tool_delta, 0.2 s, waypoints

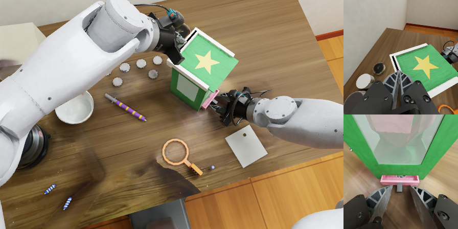R 178 855 295, -57 70 43, 60 1 80, 37. L 53 644 383, 58 74 35, 51 1 -86, 0. Camera 870, 4 96 28, 100 -4 0

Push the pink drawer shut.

R508500505500501500499 L497501502500499500500
